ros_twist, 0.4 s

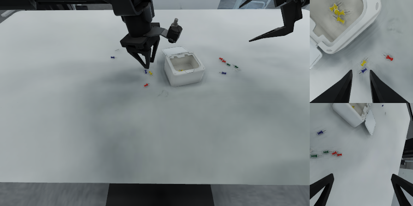R 606 -254 111, 13 74 -66, 61 47 64, 99. L 513 48 42, -8 -18 -98, -90 43 0, 30. Base. Camera 216 23 288, 51 1 -86, 1 -100 -1

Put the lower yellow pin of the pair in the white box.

right_twist: {linear: {x: 0.000, y: 0.000, z: 0.000}, angular: {x: 0.00, y: 0.00, z: 0.00}}
right_gripper: {position: 0.100}
left_twist: {linear: {x: -0.003, y: -0.003, z: -0.002}, angular: {x: -0.02, y: 0.01, z: -0.02}}
left_gripper: {position: 0.030}
cmd_vel: {linear: {x: 0.000, y: 0.000}, angular: {z: 0.000}}
